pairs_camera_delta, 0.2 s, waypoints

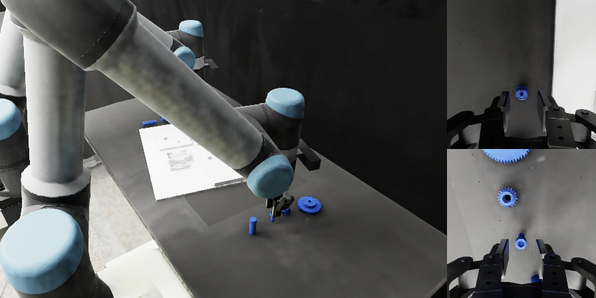R 124 141 851, 0 82 57, 31 54 -78, 27. L -103 -165 1296, 1 82 58, 31 55 -78, 28. Camera 660, 0 -82 -57

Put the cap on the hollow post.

R: position x=+0 y=+0 z=+0 rotation rx=+0.0 ry=+0.0 rz=-0.1 grip=-1 | L: position x=-1 y=+18 z=+14 rotation rx=+0.0 ry=-0.1 rz=+0.0 grip=+1
